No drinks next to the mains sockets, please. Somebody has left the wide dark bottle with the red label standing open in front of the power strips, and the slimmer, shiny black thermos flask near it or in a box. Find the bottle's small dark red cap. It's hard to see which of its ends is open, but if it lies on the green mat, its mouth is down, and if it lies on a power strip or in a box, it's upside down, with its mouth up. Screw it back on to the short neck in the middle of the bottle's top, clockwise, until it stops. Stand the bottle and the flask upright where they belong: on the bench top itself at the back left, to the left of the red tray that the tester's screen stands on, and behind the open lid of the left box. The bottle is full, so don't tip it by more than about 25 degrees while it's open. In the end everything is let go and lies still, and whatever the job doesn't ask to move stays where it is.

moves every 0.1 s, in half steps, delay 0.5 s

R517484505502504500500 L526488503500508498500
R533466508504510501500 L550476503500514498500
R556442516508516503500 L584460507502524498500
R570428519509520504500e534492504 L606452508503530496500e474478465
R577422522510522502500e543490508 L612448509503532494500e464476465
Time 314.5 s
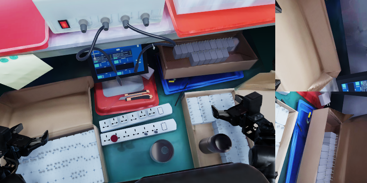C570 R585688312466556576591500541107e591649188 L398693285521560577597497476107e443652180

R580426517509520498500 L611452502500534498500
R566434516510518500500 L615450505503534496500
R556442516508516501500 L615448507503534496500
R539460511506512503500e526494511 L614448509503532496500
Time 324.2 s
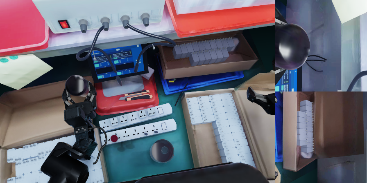C570 R612662319487546588599501514107e609642190 L446657316476507597597502524071e422645185

L445514598508482501490
L438532580502488500490
L433546565497494495490
L424558547495496495490
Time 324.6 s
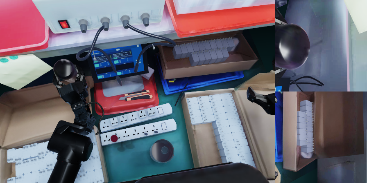C570 R612662319487546588599501514107e609642190 L431660335455504589589500545071e433652203

L425560541497496495490e494476564
L420560536493496495490e490470567
L418554538491498496490
L405536529486496489490
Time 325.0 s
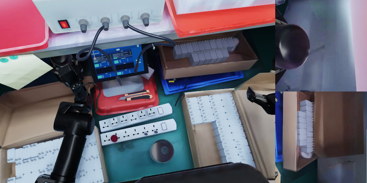C570 R612662319487546588599501514107e609642190 L420669352447504585585500553071e440653221

L397526520477496481490
L404506515481496484490
L414498513484496489490
L443496512489498492490
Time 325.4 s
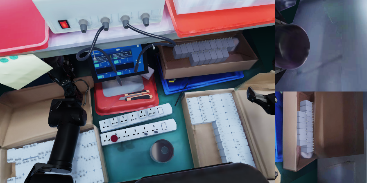C570 R612662319487546588599501514107e609642190 L404685359446512583584500554071e439648233

L455492510495498495490
L478490510
L491486506
L497486508
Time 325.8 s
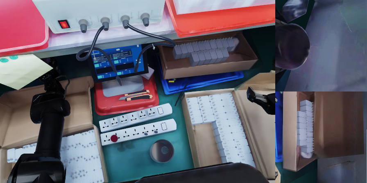C570 R612662319487546588599501514107e609642190 L386694361447533578583500556071e434642241

L497486506
L497486506
L499486506
L497492504
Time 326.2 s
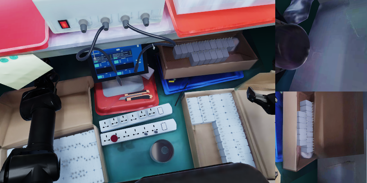C570 R612662319487546588599501514107e609642190 L379695362448539576582500557071e431638246

L499494504
L500496502
hold
hold
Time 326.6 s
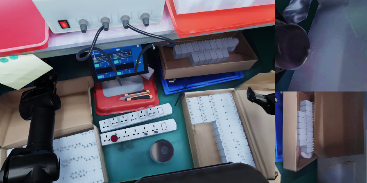C570 R612662319487546588599501514107e609642190 L379694362448538576583500556071e431637246

hold
hold
L500508500
L500516500
